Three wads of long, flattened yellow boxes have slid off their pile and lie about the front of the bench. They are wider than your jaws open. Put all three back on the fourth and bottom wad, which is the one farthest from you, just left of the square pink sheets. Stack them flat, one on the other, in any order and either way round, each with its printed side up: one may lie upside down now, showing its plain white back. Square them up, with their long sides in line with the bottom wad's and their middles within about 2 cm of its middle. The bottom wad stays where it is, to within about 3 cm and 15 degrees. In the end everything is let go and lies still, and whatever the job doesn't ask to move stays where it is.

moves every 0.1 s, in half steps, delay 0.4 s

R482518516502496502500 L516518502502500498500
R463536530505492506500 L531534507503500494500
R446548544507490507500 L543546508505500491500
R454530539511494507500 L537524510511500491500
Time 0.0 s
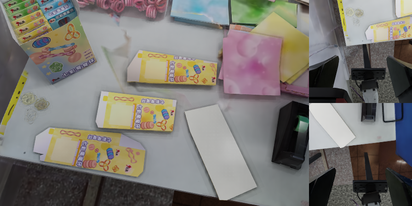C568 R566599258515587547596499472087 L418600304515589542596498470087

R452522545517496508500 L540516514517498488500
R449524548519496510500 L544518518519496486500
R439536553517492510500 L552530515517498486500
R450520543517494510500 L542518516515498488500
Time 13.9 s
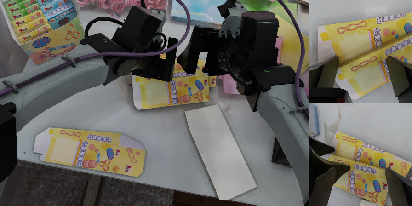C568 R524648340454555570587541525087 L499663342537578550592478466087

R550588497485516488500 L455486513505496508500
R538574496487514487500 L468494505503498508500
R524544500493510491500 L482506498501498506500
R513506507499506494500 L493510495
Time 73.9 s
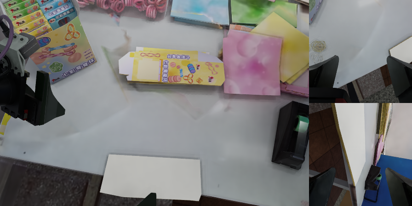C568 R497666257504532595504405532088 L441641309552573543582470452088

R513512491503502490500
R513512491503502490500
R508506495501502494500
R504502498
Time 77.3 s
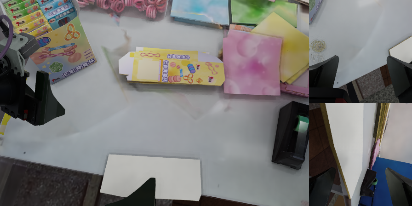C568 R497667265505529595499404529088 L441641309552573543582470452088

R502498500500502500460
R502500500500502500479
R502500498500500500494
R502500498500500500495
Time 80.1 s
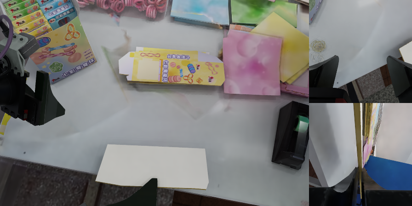C568 R498652267505530595498405531007 L441641309552573543582470452088

hold
hold
R507470531497504510495
R512438561494506519495
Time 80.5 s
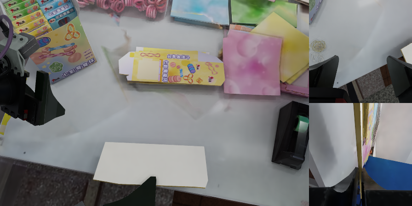C568 R497650268505529595499404529007 L441641309552573543582470452088

R519412588495510529495
R520406592496508535495
R514438581496504535495
R509466571496500535495
R504488556495498531495
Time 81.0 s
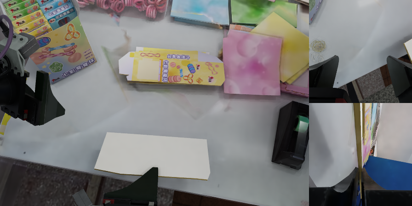C568 R500641277507530595508405530007 L441641309552573543582470452088

R500486558500498534495
R497480567504498540495
R494484557504498536495
R494486561506500540495
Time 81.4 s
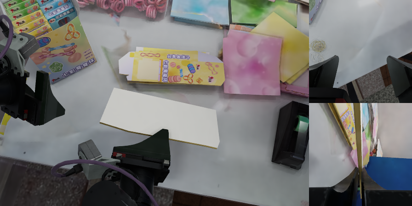C568 R504631289507530595524407528007 L441641309552573543582470452088

R491490567506500542495
R488496562506500536495
R484508542505510570495
R476520521503518606495
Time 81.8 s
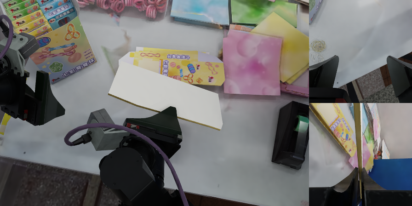C568 R507625298505529596539411525007 L441641309552573543582470452088

R473522511504526638495
R477516508504532654495
R479508506505534664495
R480500500505536668495
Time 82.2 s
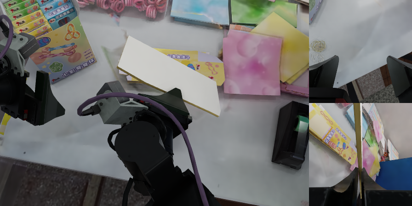C568 R509622305503526596559422519007 L441641309552573543582470452088

R479498496506536670495
R479502494506536670495
R477504496506536670495
R478498500508536672495
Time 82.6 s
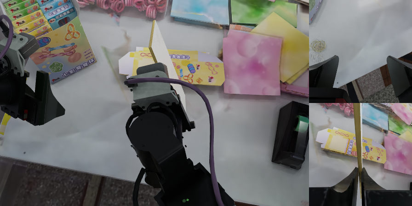C568 R508625307503527596597477504007 L441641309552573543582470452088

R485498526503534642495
R493500551499530611495
R499506570493526585495
R496528581485522568495
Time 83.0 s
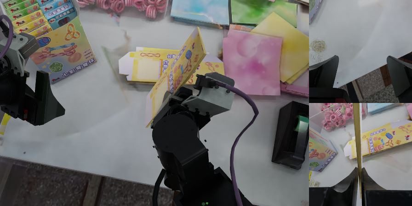C568 R507628306503529596580557480007 L441641309552573543582470452088

R496550577478518559495
R498564573476516555495
R499574570473516553495
R501580572475516551495
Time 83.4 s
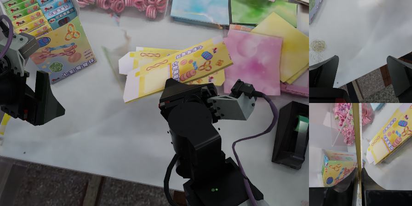C568 R509625313506530595545585471007 L441641309552573543582470452088

R495570551480510540495
R492578537485506530495
R487578528488504523495
R485576530494502519495
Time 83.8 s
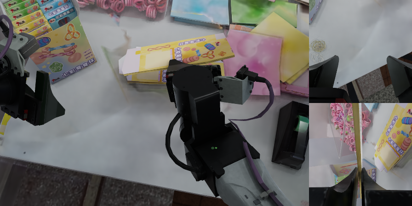C568 R510629326507539592520590460007 L441641309552573543582470452088

R487570530496502517495
R489552527499502514495
R489536527503502514495
R487528528505500514495
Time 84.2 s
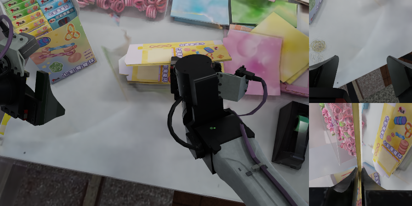C568 R511637331506547588507588453007 L441641309552573543582470452088

R487526528507500511495
R489530525505500512495
R488534523505500512495
R488532523505500512495
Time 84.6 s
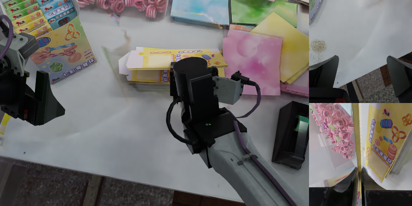C568 R512644333506550586504586449007 L441641309552573543582470452088

R488532523505500510495
R488526519505500510495
R488522517505500510495
R488516515505500510495
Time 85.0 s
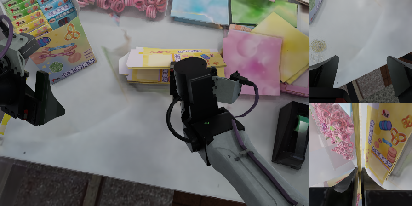C568 R512647334506550586502587450007 L441641309552573543582470452088

R490516515505500510495
R490518515505500508495
R489518513503500508495
R491518511503500506495
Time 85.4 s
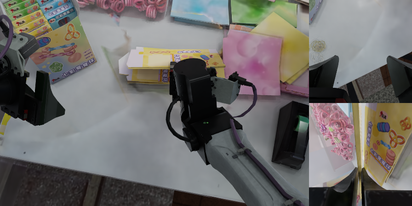C568 R512648335506550587502587450007 L441641309552573543582470452088

R493508507
R494498505
R496498502
hold
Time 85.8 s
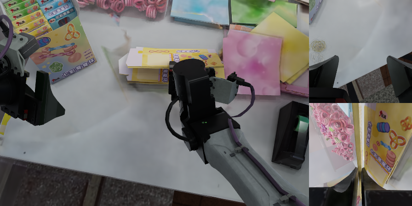C568 R511650336505549587500587451007 L441641309552573543582470452088

hold
hold
hold
hold
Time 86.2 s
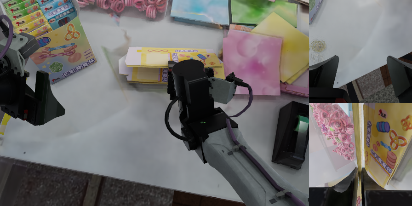C568 R510650337504548588499588452007 L441641309552573543582470452088

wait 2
R500500498500500500540
R502500498498500500540
R502498498498500500540
R500494498498500500540
R500494496498500500538
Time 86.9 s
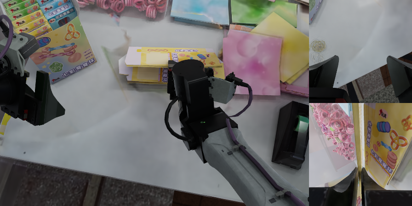C568 R510650337504548588498588452011 L441641309552573543582470452088

R499494494498498500520
R501498490
R501496486
R499496474
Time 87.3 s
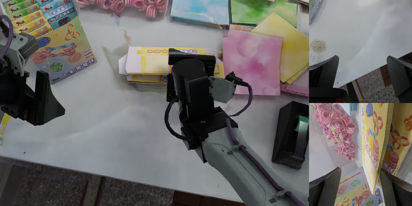C568 R510649338504547588498588453076 L441641309552573543582470452088

R500496464
R502494445
R503480433
R496444424
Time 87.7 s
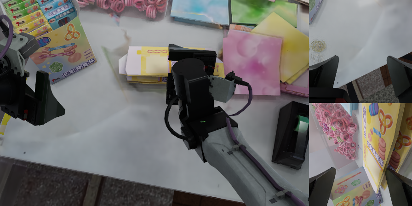C568 R510649338504547588498588453087 L441641309552573543582470452088

R492418418508502501500
R496424438508502501500
R508428439506504499500
R518448438500506496500
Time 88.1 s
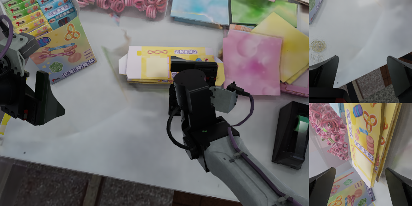C568 R511654331504551586499586449087 L441641309552573543582470452088

R523460431495506494500
R516472442495506494500
R517478446493506495500
R519488450491506493500
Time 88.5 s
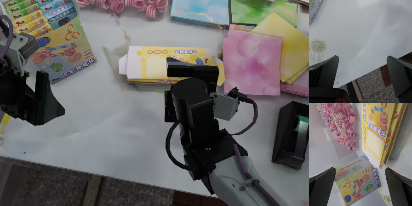C568 R508642323501546589498589454087 L441641309552573543582470452088

R519492448491506493500
R519490450493506493500
R517490454493504493500
R518494456493504493500
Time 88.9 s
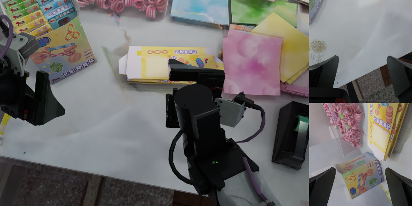C568 R509635318501545589497589455087 L441641309552573543582470452088

R520496458493504493500
R518498458493504493500
R518496458493504495500
R516500462493504495500
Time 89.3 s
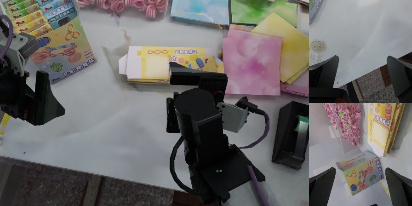C568 R509632315502545589497589455087 L441641309552573543582470452088

R517504466493506495500
R515508470493506493500
R515510470493504493500
R517508472493504493500
